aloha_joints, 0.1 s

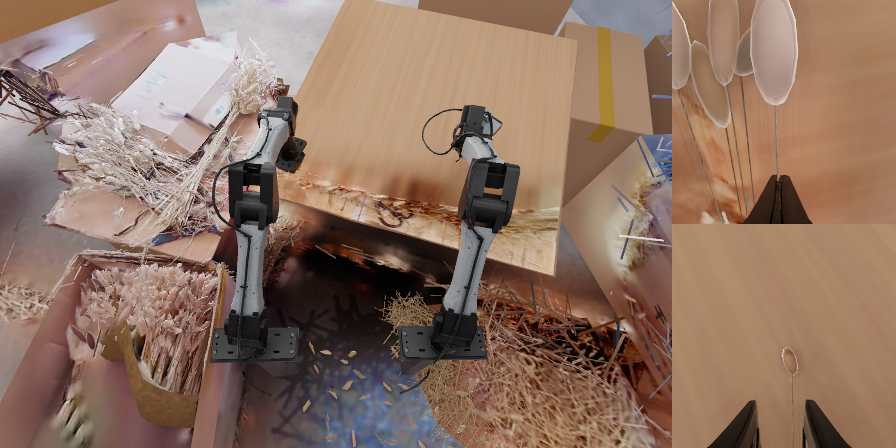R joints -11 138 107 -18 22 26, 582 -410 543, 51 -48 -71, -70 -71 -3, 24. L joints -7 143 128 -65 6 -72, 518 148 532, 15 -12 -98, 88 -43 19, 1. Camera -177 44 1455, 47 -1 -88, -1 -100 1
[-0.124, 2.503, 2.227, -1.127, 0.102, -1.249, 0.01, -0.196, 2.415, 1.863, -0.319, 0.377, 0.451, 0.24]

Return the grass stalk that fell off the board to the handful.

[-0.121, 2.519, 2.236, -1.131, 0.099, -1.244, 0.00, -0.196, 2.415, 1.863, -0.319, 0.377, 0.451, 0.25]
